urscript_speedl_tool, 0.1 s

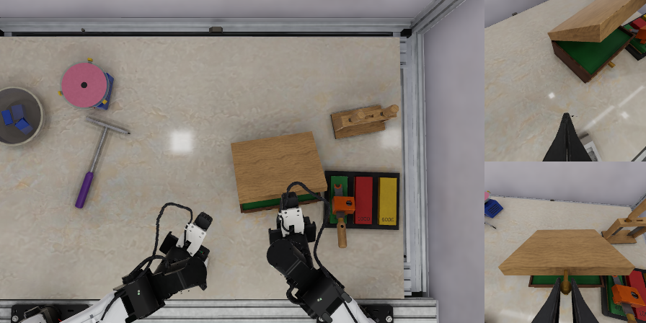R 107 1048 -51, -12 62 78, 99 0 15, 15. L -95 1091 -111, 36 75 56, 84 1 -54, 0. Camera 1230, 1 100 5, 100 -1 0

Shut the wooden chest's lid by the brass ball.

speedl(in_tool([-0.133, 0.000, 0.040, -0.02, -0.15, -0.03]), a=5) # right
rq_move(255) # right
speedl(in_tool([0.000, 0.000, 0.000, 0.00, 0.00, 0.00]), a=5) # left
rq_move(255) # left
